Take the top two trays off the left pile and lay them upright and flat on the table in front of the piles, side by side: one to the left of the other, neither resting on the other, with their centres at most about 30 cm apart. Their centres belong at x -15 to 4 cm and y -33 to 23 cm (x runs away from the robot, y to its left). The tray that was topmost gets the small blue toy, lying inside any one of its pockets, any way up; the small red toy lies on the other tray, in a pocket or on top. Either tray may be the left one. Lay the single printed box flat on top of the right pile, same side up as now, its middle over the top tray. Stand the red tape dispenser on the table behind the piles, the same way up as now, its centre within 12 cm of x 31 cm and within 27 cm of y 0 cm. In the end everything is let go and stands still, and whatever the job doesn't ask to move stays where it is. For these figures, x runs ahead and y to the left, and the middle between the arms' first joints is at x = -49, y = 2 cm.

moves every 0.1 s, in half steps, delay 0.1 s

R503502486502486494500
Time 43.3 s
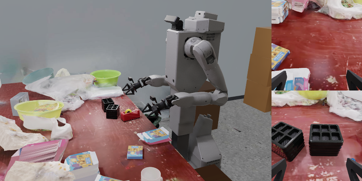C520 R472691761412537470466498594089e623680809 L514689644412536468465499594089e661680704

R506500479503474491500
R506498472509458488500
R503496469513450488500
R503494467516444486500e393494621
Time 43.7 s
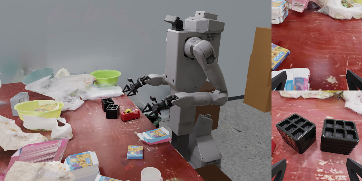C520 R474693756424545454448499586089e617680818 L514689644412536468465499594089e661680704

R502496465518440485500e372486626
R505498462521434484500e353474630
R507500464523430483500e331462632
R506500466527424484500e310448631
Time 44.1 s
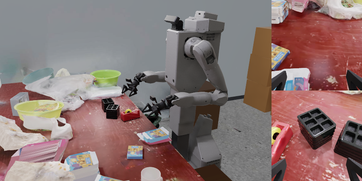C520 R476693749444554438425499566089e601678834 L514689644412536468465499594089e661680704

R506500466531420486500e290432628
R505500468534414487500e272418620
R505500470540410489500e260406605
R503500475543406492500e250396586
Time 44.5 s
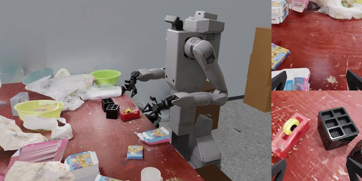C520 R479694742468563429409499540089e581673847 L514689644412536468465499594089e661680704

R499500480544402495500e250392563
R495500483547400500500e254392539
R495500485550396503500e260394516
R497502486553390506500e265398492
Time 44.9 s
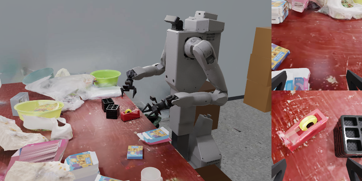C520 R481694736492571430401499511089e559666853 L514689644412536468465499594089e661680704

R493502489554390509500e277406475
R490502498552400510500e302414471
R487502500554394515500e309420459
R486502497556388520500e309422440
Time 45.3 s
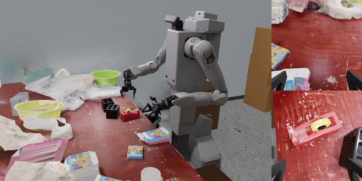C520 R483695731509577437401498483089e544662852 L514689644412536468465499594089e661680704

R486502493557382525500e314424426
R484502490557376529500e316424414
R483502488557372536500e321424406
R481502482555366541500e328424400
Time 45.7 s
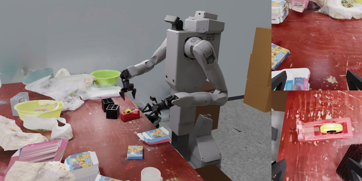C520 R485696728522584450411497455089e530657847 L514689644412536468465499594089e661680704

R480500480553364547500e334422393
R478500473551360553500e342422390
R477500468548360556500e352422391
R474498465544360561500e362422393
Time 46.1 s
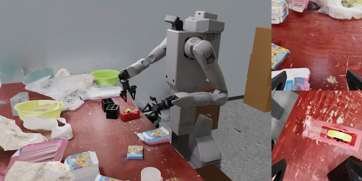C520 R487698725527591469433495426089e518653840 L514689644412536468465499594089e661680704

R474498461537360562500e373422399
R474496454532362565500e385424405
R474496448524366564500e400428413
R478496443516372561500e413434422
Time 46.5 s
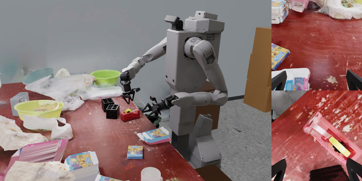C520 R487699721519598489472494404089e507647832 L514689644412536468465499594089e661680704

R482498438509382557500e430446434
R488498434501394549500e448458445
R496498441496420535500e469474463
R502498458494456517500
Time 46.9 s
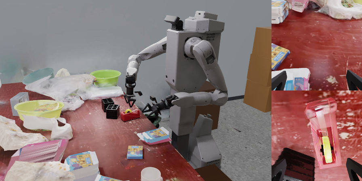C520 R485703713493600498536500407089e498640823 L514689644412536468465499594089e661680704

R497496480494484506500
R498498495
R499496497
R499496497
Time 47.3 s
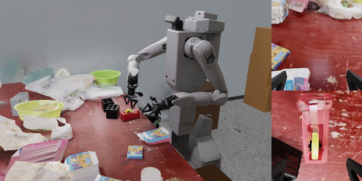C520 R486702709488599493548500412089e497640821 L514689644412536468465499594089e661680704

R499496497
hold
R496518499
R492540497500496500500
R492556499
R502566501
R510562497
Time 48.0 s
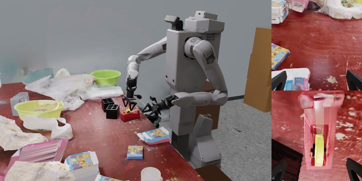C520 R483710710488599493549500413089e498641821 L514689644412536468465499594089e661680704

R508554496
R503540497500500500493
R501530496500500500493
R504516495500500500460
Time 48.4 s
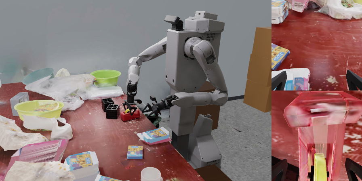C520 R484719710488599493549500413084e500645820 L514689644412536468465499594089e661680704

R502504494500500500460
R504500495500500500473
R501500498502500501489
R501500498502500501489
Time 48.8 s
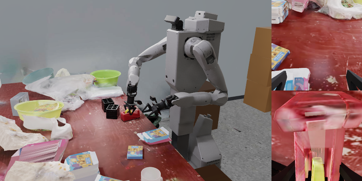C520 R484721709489599492549499413052e500645820 L514689644412536468465499594089e661680704

R499500497501500503489
hold
hold
R501470498
R501440498
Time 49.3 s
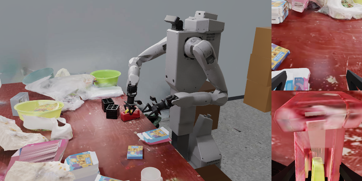C520 R484721710488599493549500413052e500645820 L514689644412536468465499594089e661680704

R500418500
R490394488
R477370487496510505490
R480358491497520503490
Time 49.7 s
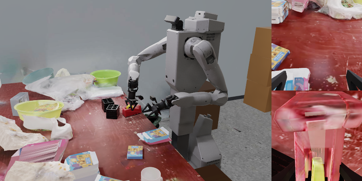C520 R487708711490599496549501413052e498641820 L514689644412536468465499594089e661680704

R479350486495526502490
R476348485494526504490
R459364483496526505490
R448380479496526505490e453420477
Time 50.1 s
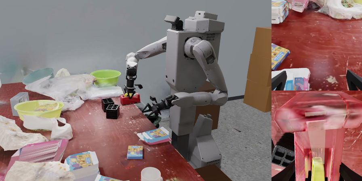C520 R483682710490599498532501405052e492633819 L514689644412536468465499594089e661680704

R427416473497526503490e454420473
R410434467497528503490e458426464
R379462458496534505490
R364492457497536508490
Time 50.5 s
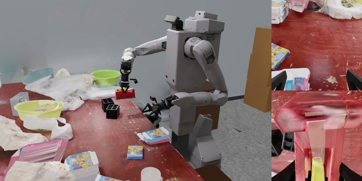C520 R470671707489599500514502401052e486623814 L514689644412536468465499594089e661680704

R377532458497538503490
R389552460498538499490e487492431
R394560457498536499490e489492426
R388552457499534502490
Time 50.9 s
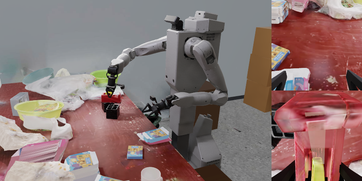C520 R446681701488599504487502401052e484622803 L514689644412536468465499594089e661680704

R385550454496532505490
R394562453497532503490
R419584464498526499490
R438596467498522499490
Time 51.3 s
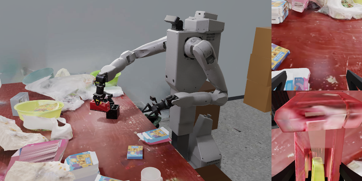C520 R423695696488599506464501407052e484625786 L514689644412536468465499594089e661680704

R470586472498512499490
R495568479500506500490
R502550482
R497540486
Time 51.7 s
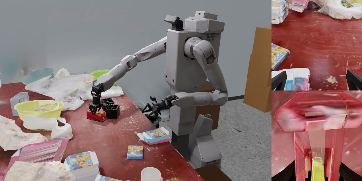C520 R418714694488599508456502410052e489632773 L514689644412536468465499594089e661680704

R495522490
R496510488
R493504489
R494502487
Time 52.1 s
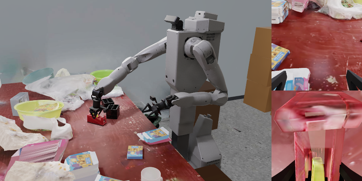C520 R418720694489599508456502410052e491634769 L514689644412536468465499594089e661680704

R497506484
R497512486
R495510485495498502490
R495506483494498504490
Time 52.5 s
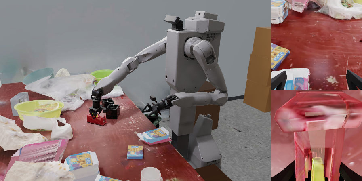C520 R418720694489599509457504410052e491634768 L514689644412536468465499594089e661680704

R497506486494500504490
R497504486492500504490
R497504486492500504490
R496506488494500504490
R497506486494500504490
R497506486494500504490
R496506488494500504490
R496506488492500504490
R496506488492500504490
R496506488494500504490
R497506486494500504490
R497506486494500504527
R496504488494500504527
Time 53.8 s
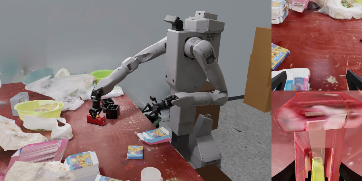C520 R417720693489599508457503410056e491634767 L514689644412536468465499594089e661680704

R499504491496500501526
R501498503501500498510
R502472501501500498505
R502446501
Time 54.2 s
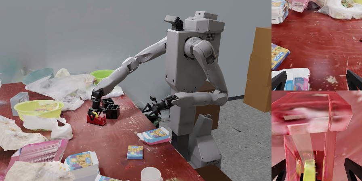C520 R417721691487599506457500410084e491634768 L514689644412536468465499594089e661680704

R502420501
R491398507
R507406534497496490480
R528424557494490481480
